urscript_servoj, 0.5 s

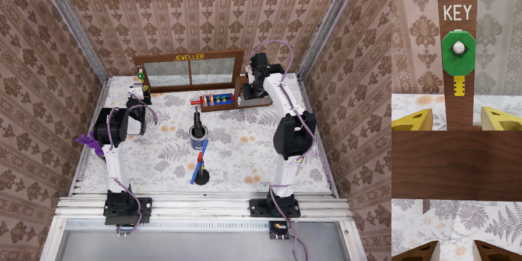R joints 8 114 110 -65 0 1, 458 -232 176, 35 5 -94, 15 -99 0, 23. L joints -5 128 58 74 -6 1, 562 302 127, 100 6 5, 6 -100 1, 35. Camera -172 -22 947, 50 4 -86, 2 -100 -4
servoj([0.1373, 1.9899, 1.9187, -1.1291, 0.0045, 0.0090]) # right
rq_move(191) # right
servoj([-0.0873, 2.2382, 1.0096, 1.2939, -0.1019, 0.0090]) # left
rq_move(160) # left

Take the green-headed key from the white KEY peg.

servoj([0.1373, 1.9898, 1.9186, -1.1360, 0.0045, 0.0091]) # right
rq_move(190) # right
servoj([-0.0881, 2.2570, 1.0506, 1.2726, -0.1026, 0.0104]) # left
rq_move(163) # left
